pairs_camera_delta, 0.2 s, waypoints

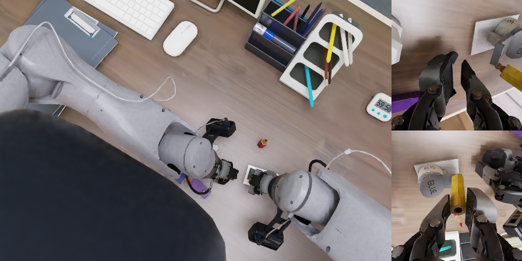R 150 127 846, -21 6 98, -91 -37 -17, 19. L 90 114 927, 47 28 84, 84 14 -52, 4. Camera 967, 0 -18 -98

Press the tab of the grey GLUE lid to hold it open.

R: position x=+10 y=-5 z=-19 rotation rx=+0.5 ry=+0.1 rz=-0.1 grip=-19 | L: position x=+2 y=-5 z=-30 rotation rx=+0.0 ry=+0.3 rz=+0.0 grip=-1
